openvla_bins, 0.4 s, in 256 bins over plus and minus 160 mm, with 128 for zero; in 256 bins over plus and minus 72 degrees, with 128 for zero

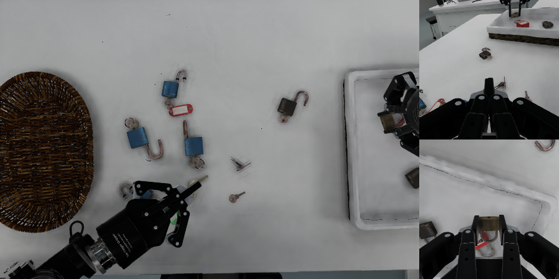R 315 -32 615, -1 6 100, -30 -95 6, 29. L -27 80 587, 77 -53 36, 54 84 8, 0. Camera 703, -2 -12 -99

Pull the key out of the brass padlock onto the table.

131 131 168 128 130 130 0 127 127 128 128 128 128 0
